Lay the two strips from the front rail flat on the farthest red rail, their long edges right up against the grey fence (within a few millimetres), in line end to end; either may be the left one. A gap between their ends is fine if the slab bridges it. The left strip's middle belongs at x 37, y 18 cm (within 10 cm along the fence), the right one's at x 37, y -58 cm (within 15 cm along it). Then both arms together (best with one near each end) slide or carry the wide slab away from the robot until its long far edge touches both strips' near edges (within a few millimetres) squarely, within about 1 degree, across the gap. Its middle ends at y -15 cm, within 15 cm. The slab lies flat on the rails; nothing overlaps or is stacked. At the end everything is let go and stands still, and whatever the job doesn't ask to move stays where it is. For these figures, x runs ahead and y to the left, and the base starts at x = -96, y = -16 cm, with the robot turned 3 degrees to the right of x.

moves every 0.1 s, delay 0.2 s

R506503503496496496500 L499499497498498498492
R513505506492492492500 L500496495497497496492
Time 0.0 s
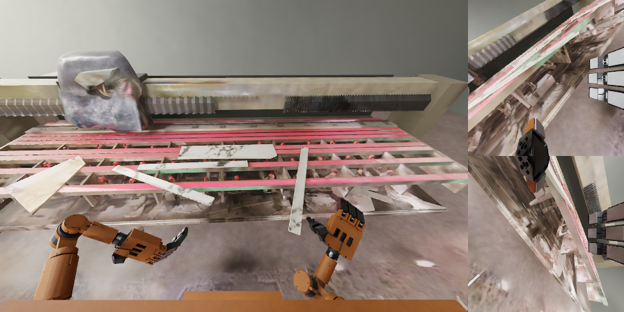C539 R605683352483580558402490484114e605642237 L400691340471523593595502530121e386640246 E500539

R517505504490490490500 L500494494496496495500
R516505502488489488500 L500495492495495495500
R515504499487487486500 L500494492495495494496
R514503497487486484500 L500494491495495493500
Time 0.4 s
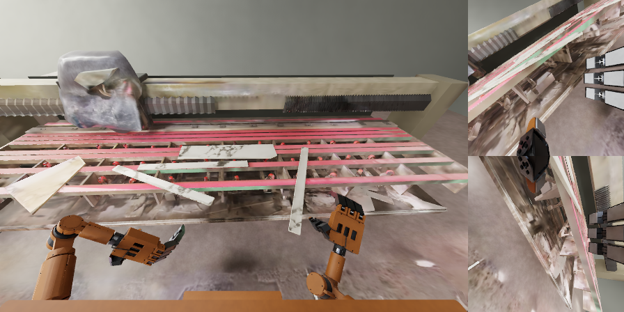C539 R609685355486588546404498473114e617640233 L399690337467530590594499535113e386640246 E500539

R514503493486486483495 L500493490495495493500
R513503490485485483495 L500493489494494493500
R512502487484485482500 L499493489493493492496
R513501486484485482500 L499493489493493492500
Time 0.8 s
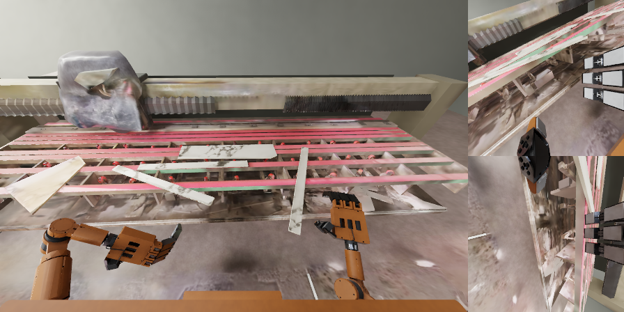C539 R614686353500597525413512453109e636632227 L398687333463541583590494543109e388641246 E500539

R512501484484485485500 L499492488493493492500
R513500484484486485500 L500492487493493491500
R512499484485487487495 L499492487493493491494e498501496
R512498484485488490495 L499492487493493491495e496501494
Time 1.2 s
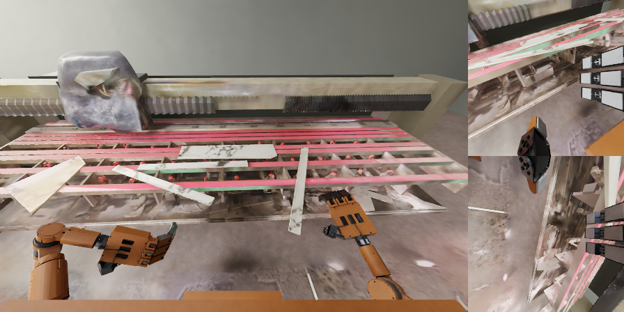C539 R618687346522598504430518431109e653620221 L396685327459554573583489554104e390641246 E500539

R509496484486489492500 L498492487493492491500
R506494484487489495500 L498491487492492491500
R501493482488489498496 L499491487492492491494
R499492482489490500500 L499492486492492490494e495501491
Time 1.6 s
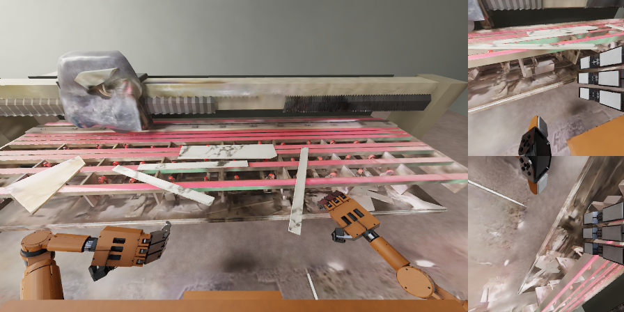C539 R621686339536593488446510416104e662610219 L395682320459568561574486566098e390641244 E500539

R495493480491490502500 L498492486493492490500e492501488
R494492478493490503500 L498491487493492491500
R492492475493490502500 L499491487492492491494
R499498485498493503500 L500497494496496495494e493515492
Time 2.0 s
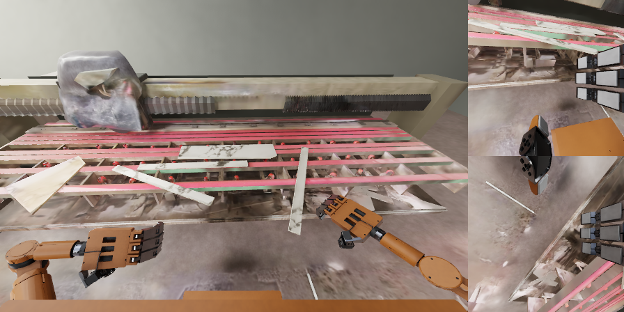C539 R619682330538590480460496408100e668602218 L394679313463581546563485577092e389642241 E500539

R497498484499493505500e488516474 L500496493496496495500e489511487
R488496469497491510494e489506471 L498495488494493492500
R488496464498489509494 L498492487493492491500
R490500459498490509500 L499492487493493491495e495502485
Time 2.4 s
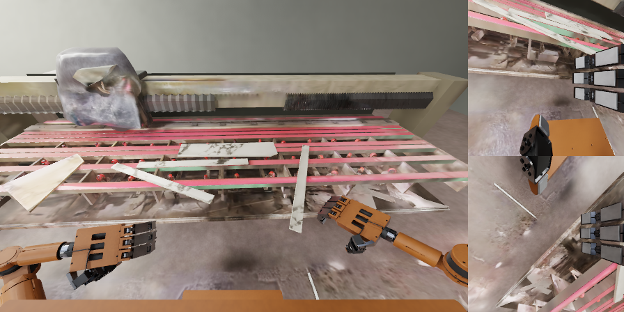C540 R616673325537591481473491404096e669595215 L393670310468588534554487583085e388640240 E500539

R490500456499490508500 L499493487493493491495e492501481
R489500453500490509500 L498494487493493492500
R489500450500490509500 L498493488493493492500
R489497450501490509496 L498493489493493492496
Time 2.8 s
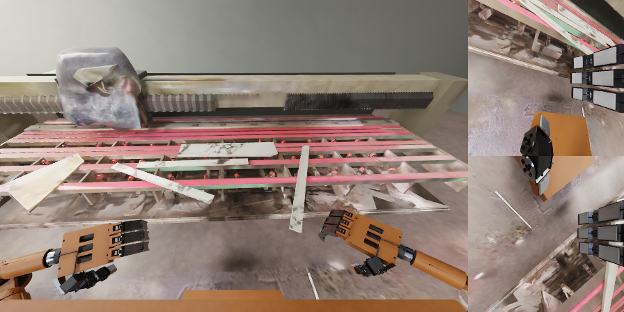C540 R611672307527595486491488401093e665593204 L392667304477595520542491590079e387640234 E500539

R489495449502490509500 L499494490494493493500e496500482
R490492450503492510500 L499495490495494493500e494500479
R491490451504493510500 L499495489494495493500
R492488454504493509500 L499495491495495494500
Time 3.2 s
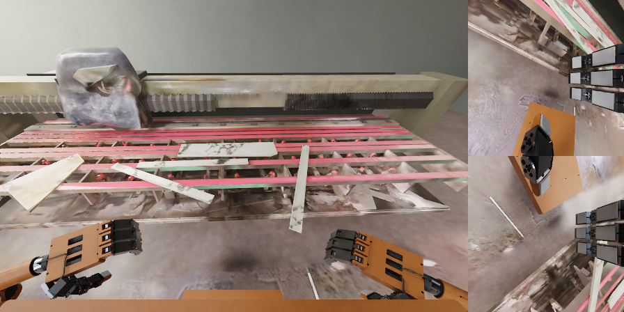C540 R606670286515599493507492401088e662589194 L391664298487599508531496595075e388640230 E500539

R493486457504494508500 L499496493496495495500
R495485462505495507500 L499496493496495495495e495499482
R496486465505496507500e490494484 L500496494496496495495e493498480
R499493480502498504500e492499490 L500498496498498497500
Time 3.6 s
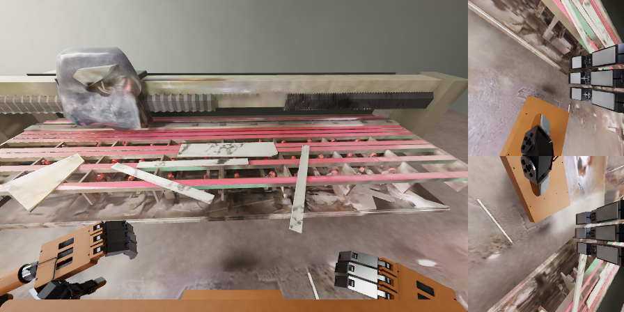C540 R602664270504600500516500401089e659585187 L390662295494600500525501597075e387640226 E500539

R501500494
R502502499
R501502499 L502500501
R501502499 L502500501
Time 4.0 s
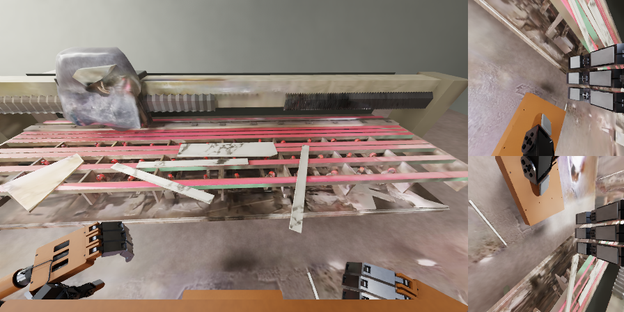C540 R601660261496600504519505402089e656583183 L389662292499600496521504598069e386639220 E500539

R502502499
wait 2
B505500500
B510500501
B515500501
B518500501
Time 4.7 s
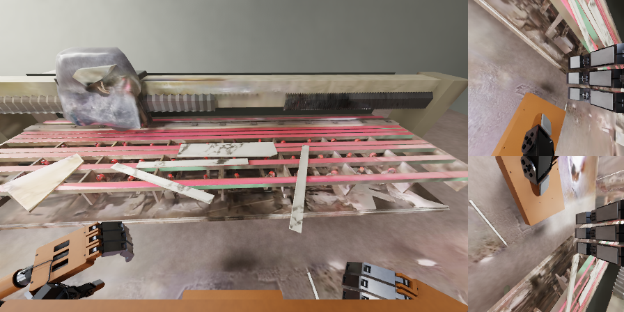C540 R601661261497600504519505402089e656583184 L389662293499600496521504598069e386639221 E500539

B519500501
B520500501
B520501501
B520501501
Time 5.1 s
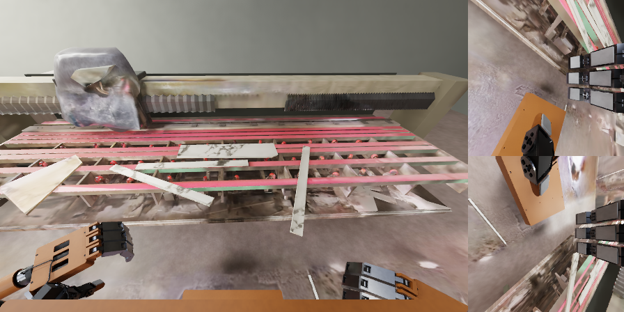C541 R603664259497600504518505402089e657587181 L391665291499600496521504598069e388642219 E500539

B520501501
B520501502
B520501502
B520501502
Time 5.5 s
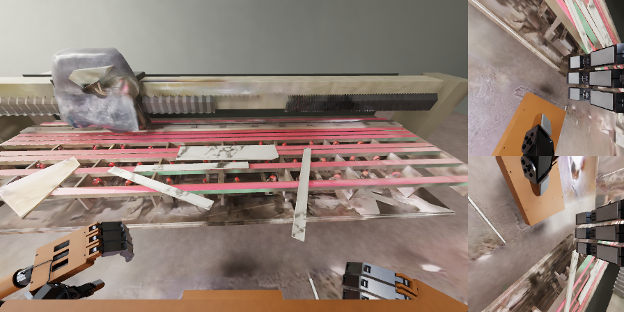C540 R607660265497600504519505402089e662583187 L395661295499600496520504598069e392638223 E500539

B520501501
B520501501
B520501502
B520501501
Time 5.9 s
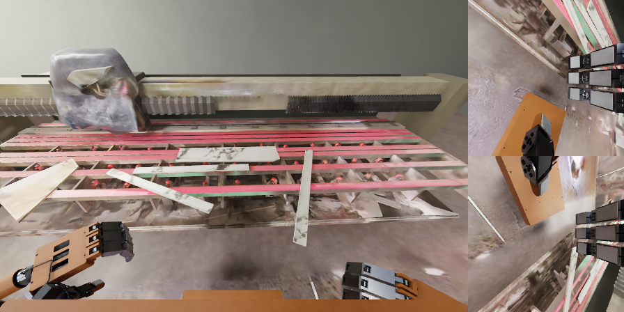C540 R606664260497600504518505402089e660587182 L394665292499600497521504598069e391642220 E500539

B520501501
B520502502
B520502502
B520502502
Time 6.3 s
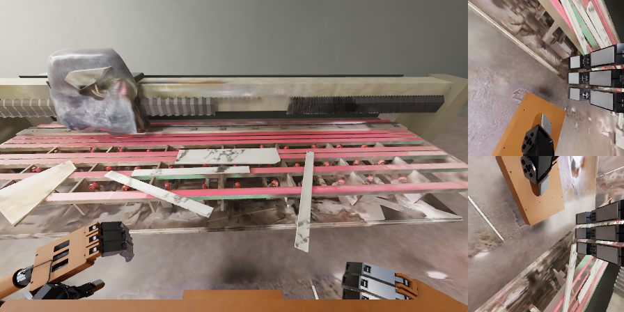C539 R602662262497600504518505402089e655585184 L391663296499600497522504597069e386640224 E500539

B520502501
B520502501
B520502501
B520501502
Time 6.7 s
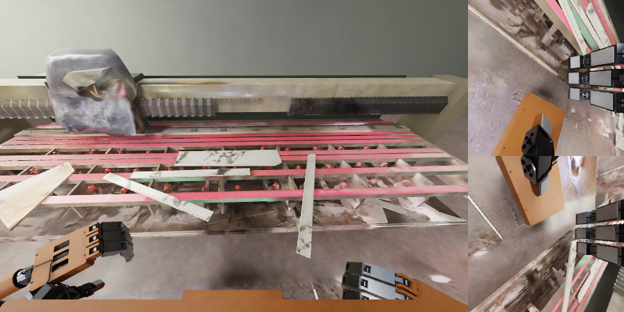C539 R603662262497600504520505402089e658584185 L391663292499600496520504598069e388640220 E500539

B520501502
B520501501
B520502501
B520502501
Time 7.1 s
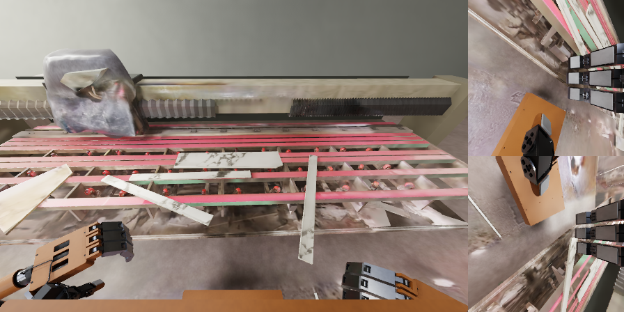C539 R609665265497600504519505402089e664587188 L397666296499600497520504598069e394643223 E500539

B520502502
B520502502
B520502502
B520502502
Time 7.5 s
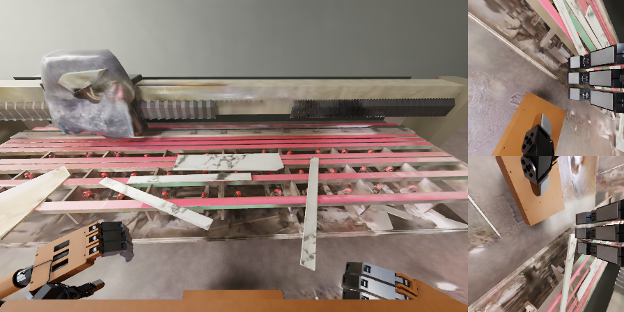C539 R605662264497600504520505402089e660585187 L392663293499600496520504598069e390640221 E500539

B520502501
B520501501
B520501501
B520501501
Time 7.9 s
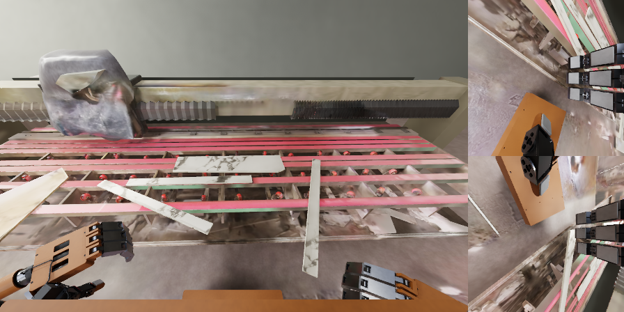C539 R605666258497600504519505402089e659588180 L393667290499600497521504598069e390644218 E500539

B520502502
B520502502
B520502502
B520502501
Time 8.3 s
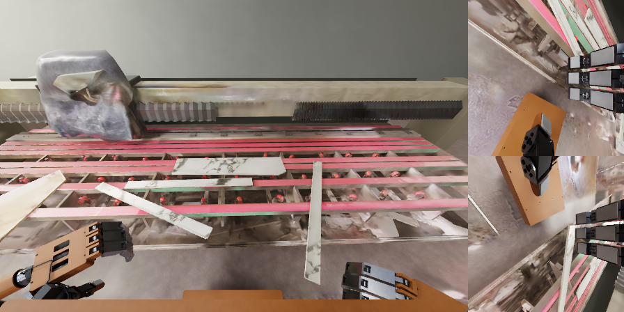C540 R607663264497600504518505402089e661586186 L395664297499600497521504598069e391642225 E500539

B520502501
B521502501
B521502501
B521501502
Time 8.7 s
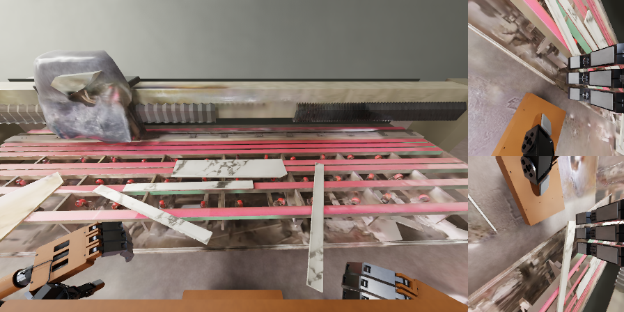C540 R607666264497600504518505402089e661589186 L395667296499600497521504598069e392644224 E500539

B520501502
B520501501
B520502502
B520502501
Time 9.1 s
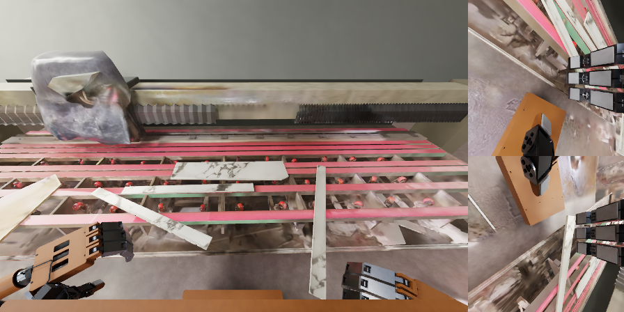C540 R604663262497600504519505402089e658586184 L392664294499600497521504598069e389641222 E500539

B520502502
B520502502
B520502502
B520502501
